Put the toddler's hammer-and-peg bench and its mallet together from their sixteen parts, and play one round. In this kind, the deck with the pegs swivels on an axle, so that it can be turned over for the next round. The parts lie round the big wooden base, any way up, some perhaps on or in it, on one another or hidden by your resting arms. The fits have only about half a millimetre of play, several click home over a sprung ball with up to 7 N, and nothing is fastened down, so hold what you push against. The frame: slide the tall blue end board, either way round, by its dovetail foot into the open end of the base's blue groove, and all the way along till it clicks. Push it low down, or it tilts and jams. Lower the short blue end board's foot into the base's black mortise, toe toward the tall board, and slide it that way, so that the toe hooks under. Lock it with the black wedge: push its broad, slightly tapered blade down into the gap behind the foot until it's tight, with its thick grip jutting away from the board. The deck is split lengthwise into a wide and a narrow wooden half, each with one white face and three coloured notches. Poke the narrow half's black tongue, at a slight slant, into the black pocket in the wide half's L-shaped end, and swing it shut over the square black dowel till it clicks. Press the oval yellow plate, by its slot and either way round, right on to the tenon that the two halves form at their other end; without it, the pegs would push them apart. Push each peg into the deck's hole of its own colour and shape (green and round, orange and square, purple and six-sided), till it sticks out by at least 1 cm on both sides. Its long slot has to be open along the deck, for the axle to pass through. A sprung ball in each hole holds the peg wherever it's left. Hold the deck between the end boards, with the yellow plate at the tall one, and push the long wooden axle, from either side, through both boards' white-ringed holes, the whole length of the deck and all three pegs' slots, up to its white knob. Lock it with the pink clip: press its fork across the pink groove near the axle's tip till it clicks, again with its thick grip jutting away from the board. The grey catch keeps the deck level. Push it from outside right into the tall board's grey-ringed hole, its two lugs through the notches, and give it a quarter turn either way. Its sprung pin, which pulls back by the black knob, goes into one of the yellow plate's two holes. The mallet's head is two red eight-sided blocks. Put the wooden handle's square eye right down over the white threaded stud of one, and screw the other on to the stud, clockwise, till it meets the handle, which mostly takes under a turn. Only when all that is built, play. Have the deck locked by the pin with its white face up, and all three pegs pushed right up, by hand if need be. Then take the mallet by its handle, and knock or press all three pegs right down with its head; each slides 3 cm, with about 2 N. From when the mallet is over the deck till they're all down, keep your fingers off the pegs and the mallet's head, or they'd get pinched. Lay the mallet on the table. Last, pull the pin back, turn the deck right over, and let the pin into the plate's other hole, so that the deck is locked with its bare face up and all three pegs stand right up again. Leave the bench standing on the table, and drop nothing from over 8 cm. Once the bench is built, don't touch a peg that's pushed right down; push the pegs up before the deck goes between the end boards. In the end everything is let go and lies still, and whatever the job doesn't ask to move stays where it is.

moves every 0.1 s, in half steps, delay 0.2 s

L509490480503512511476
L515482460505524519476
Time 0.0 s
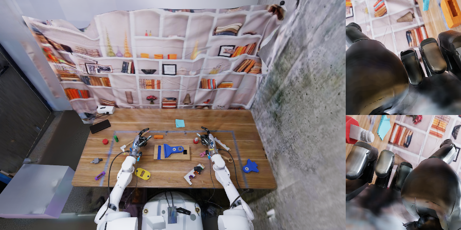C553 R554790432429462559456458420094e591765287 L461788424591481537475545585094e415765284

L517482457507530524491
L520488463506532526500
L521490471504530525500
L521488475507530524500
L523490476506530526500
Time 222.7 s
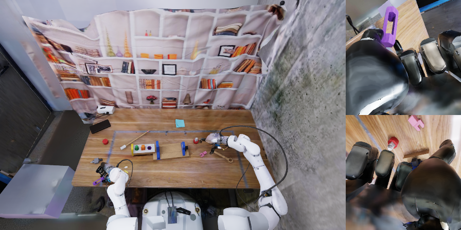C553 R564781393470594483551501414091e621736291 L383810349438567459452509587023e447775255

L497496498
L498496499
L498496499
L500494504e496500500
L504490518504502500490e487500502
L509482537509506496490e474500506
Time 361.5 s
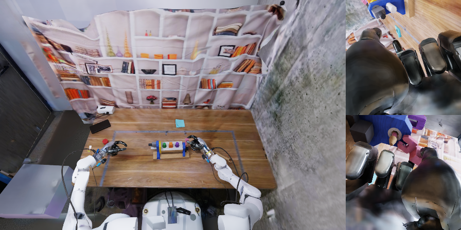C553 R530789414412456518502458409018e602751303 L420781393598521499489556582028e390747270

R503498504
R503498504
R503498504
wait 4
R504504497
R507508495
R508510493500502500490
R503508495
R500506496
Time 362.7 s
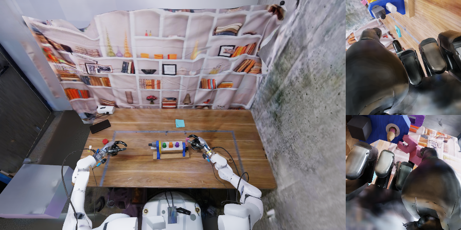C553 R532790414412456519501459409018e603750303 L420781393598521499489556582028e390747270

R499502497
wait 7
R500506496
R499510493
R498510495
R497504496
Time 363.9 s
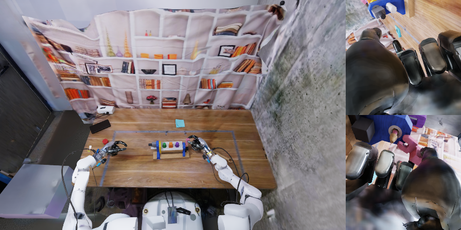C553 R532791413412456519501459409018e603751303 L420781393598521499489556582028e390747270

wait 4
R497504498
R497508496
R497510496
R497510496
R497510496
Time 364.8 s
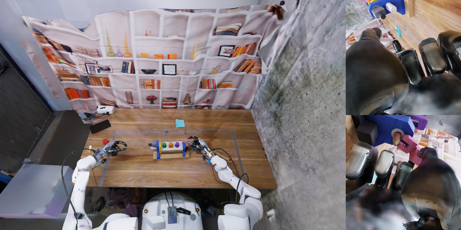C553 R532792412412456519501459409018e602752302 L420781393598521499489556582029e390747270

R498514495
R498518492
R499520490
R500500500500500500490
hold
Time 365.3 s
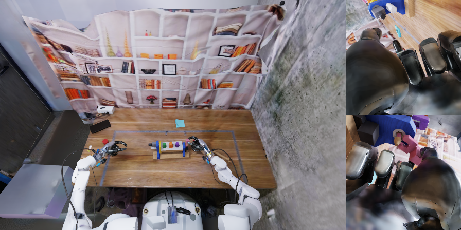C553 R532792412412455519501460408018e601752302 L420781393598521499489556582029e390747270

hold
hold
hold
R500490504
R500478509
R500478509
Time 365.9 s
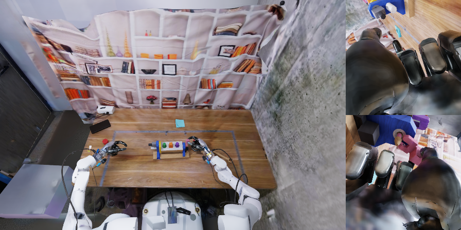C553 R532792412412456519501459409018e601752302 L420781393598521499489556582029e390747270

R502484508
R502494505
R503496504
R503496504
R503498504
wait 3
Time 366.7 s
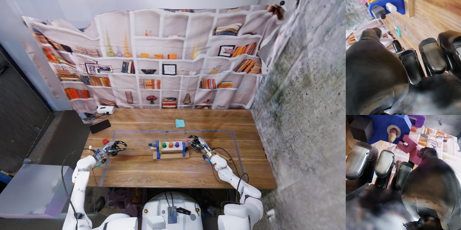C553 R532790414412456519501460409018e602751303 L420781393598521499489556582029e390747270

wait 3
R498504499
R494508499
R494506499
R497504498
R499504497
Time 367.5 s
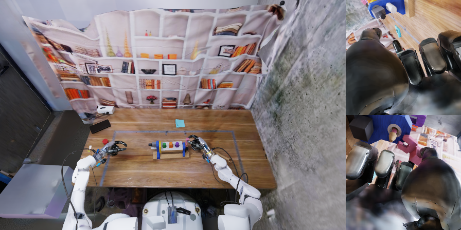C553 R531790414412455519501460408018e602751303 L420781393598521499489556582029e390747270

R499504497
R499504497
R499504497
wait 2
R498506495
R498510492498498499490
R498508495
R500504500
hold
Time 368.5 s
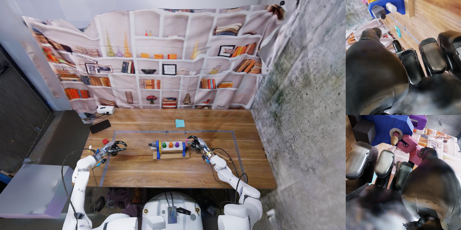C553 R531791413412456518501459409018e602752303 L420781393598521499489556582029e390747270

hold
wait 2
R498502499
R497504496
R498508495
R499512493
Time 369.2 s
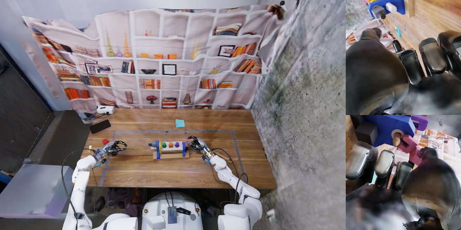C553 R531792413412456518501459409018e601752303 L420781393598521499489556582029e390747270

R499516493
R499516493
R501512494
R500508496
R498506495
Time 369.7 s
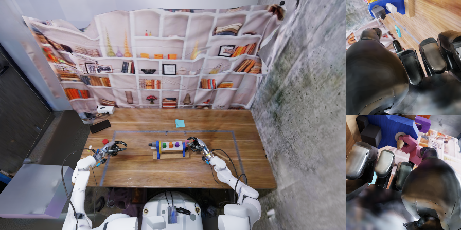C553 R531794412412456518501460409018e600753302 L420781393598521499489556582029e390747270

R498506495
R498504495
R498504495
R499504497
hold
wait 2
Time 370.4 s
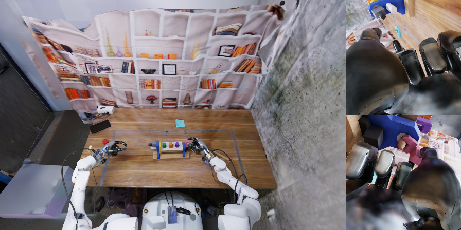C553 R531794411412456518501459409018e600753302 L420781393598521499489556582029e390747270

hold
R499504497
R500506496
R498508495
R499510493
R499512493
R500516491496500500490
R500516491
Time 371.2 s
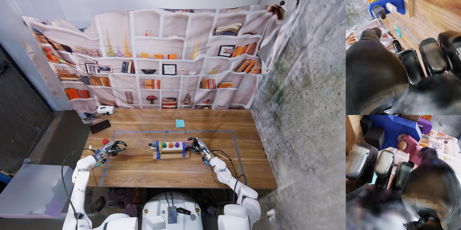C553 R531796411412456518501459409018e599754302 L420781393598521499489556582029e390747270

R501512494
R502514492
R500516491
R500516491
R499516493
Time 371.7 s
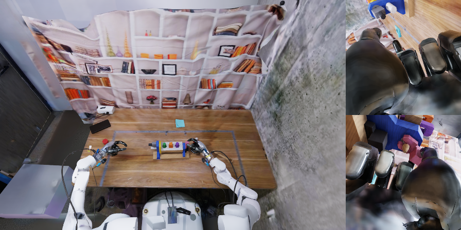C553 R531796410413455519501459409018e599754302 L420781393598521499489556582029e390747270

R499516493
R499516493
R499516493
R499516493
R500514491
R500514491
R499516493
R501516494
R501516494
R499514493
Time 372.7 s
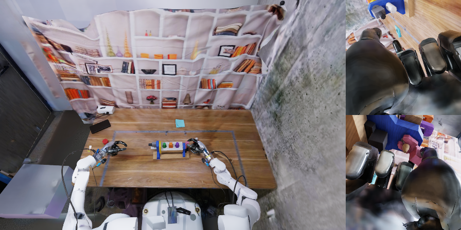C553 R531796410413455519501459409018e599755301 L420781393598521499489556582029e390747270

R499508497
R500500500500500500490
R498500499500500500515
R498500499500500500515
R500500500500500500513
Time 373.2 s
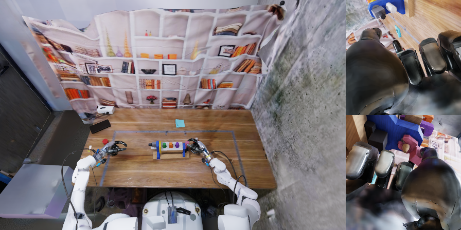C553 R531796410413455519501459409018e599755301 L420781393598521499489556582029e390747270

R503500502
R503498504
R501498503
R501498503
R501498503
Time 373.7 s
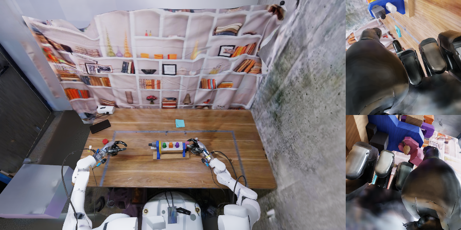C553 R530797410413455519501459409028e599754301 L420781393598521499489556582029e390747270

R503498502
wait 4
R524502495
R546504491
R559504489
R560500488
R558490487
R555484487
R521468491503496486508
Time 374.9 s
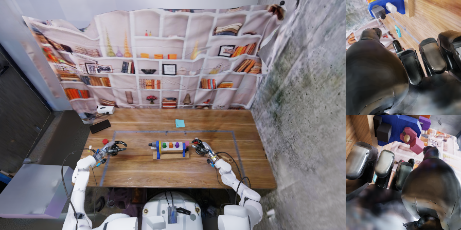C553 R543795407413455519501459409028e604751299 L420781393598521499489556582029e390747270

R489454496508492470508
R473444499510490466505
R474446501510490466500
R473458499508490465500
R472460501510492466500
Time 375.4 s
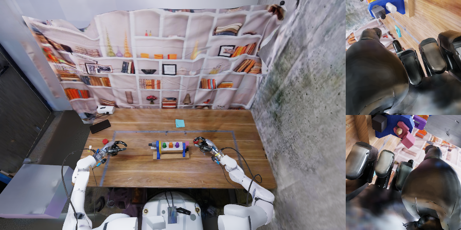C553 R543787406404476512497464407035e616740297 L420781393598521499489556582029e390747270

R472464501511492465500
R470466500510490466500
R472468501510490466500
R473470503511492465500
R473472503511492465500
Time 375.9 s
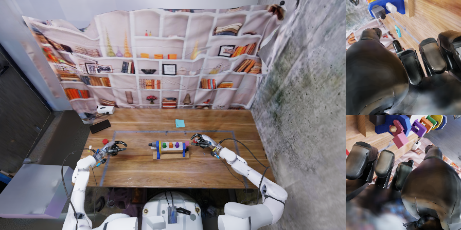C553 R536781406400506504495472404036e623727297 L420781393598521499489556582029e390747270

R471472502510492466500
R470478504510492466500
R470482504511490465500
R469484501511490465500
R466486499510490466500
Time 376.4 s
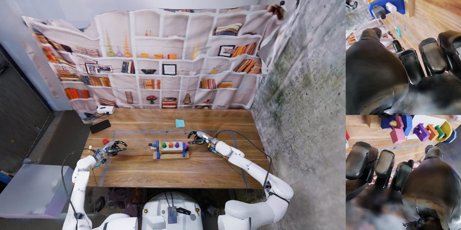C553 R531778407407537499494482402036e624720300 L420781393598521499489556582029e390747270

R464494498510490466500
R463498497510490466500
R463502497508490465500
R463506497508490465500
R463510496509492468500
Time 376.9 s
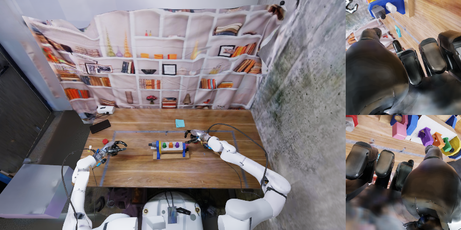C553 R525778407424565497497492400036e621718307 L420781393598521499489556582029e390747270

R466514495507492472500
R472512493504492481500
R480512495503494486500
R488512498503496486500
R485514494501498487500
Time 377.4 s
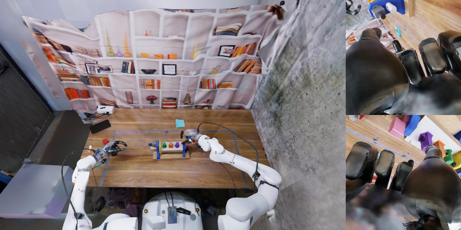C553 R519781407440580497501498400036e616719315 L420781393598521499489556582029e390747270

R486514497501498489500
R486514497501496489500
R489514496501496489500
R492508498501498494500
R497504498
